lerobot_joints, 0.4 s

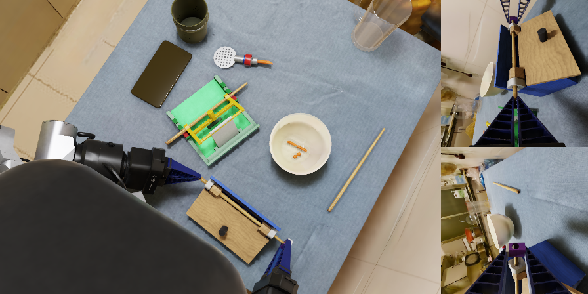R joints 53 -21 22 -114 -18 -16 -7, 180 -205 82, 89 5 -45, -46 5 -89, 26. L joints -10 56 -70 -104 -149 20 -20, 204 27 84, 36 -88 -32, -57 7 -82, 6. Camera 167 -56 904, 14 9 -99, 52 -85 0
{"right_j1.pos": 53.0, "right_j2.pos": -21.2, "right_j3.pos": 21.6, "right_j4.pos": -114.4, "right_j5.pos": -17.6, "right_j6.pos": -16.0, "right_j7.pos": -7.2, "right_grip.pos": 26, "left_j1.pos": -9.5, "left_j2.pos": 56.3, "left_j3.pos": -70.0, "left_j4.pos": -104.1, "left_j5.pos": -148.8, "left_j6.pos": 19.9, "left_j7.pos": -19.9, "left_grip.pos": 6}

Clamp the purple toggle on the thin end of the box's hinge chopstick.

{"right_j1.pos": 53.2, "right_j2.pos": -20.7, "right_j3.pos": 21.9, "right_j4.pos": -114.6, "right_j5.pos": -17.4, "right_j6.pos": -15.7, "right_j7.pos": -7.7, "right_grip.pos": 0, "left_j1.pos": -9.5, "left_j2.pos": 56.3, "left_j3.pos": -70.0, "left_j4.pos": -104.1, "left_j5.pos": -148.8, "left_j6.pos": 19.9, "left_j7.pos": -19.9, "left_grip.pos": 0}
